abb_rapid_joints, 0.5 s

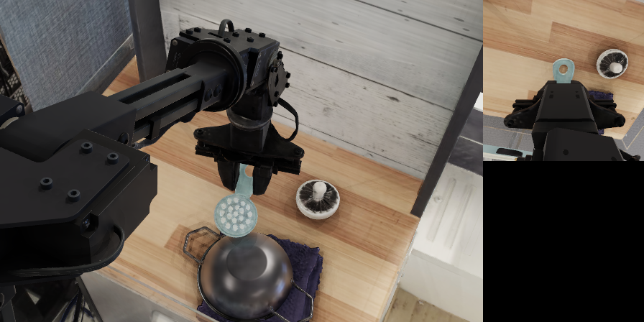R joints 2 15 16 2 61 -13, 320 18 61, -3 0 -100, 25 -97 -1, 18. Camera 15 -142 572, 51 28 -82, 48 -88 0
MoveAbsJ [2.2,15.1,16.4,1.9,61.1,-13.1], vmax, fine, tool0;
g_MoveTo 17.7;

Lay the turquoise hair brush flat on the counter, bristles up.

MoveAbsJ [-8.5,12.8,19.1,2.1,60.2,-20.0], vmax, fine, tool0;
g_MoveTo 11.0;
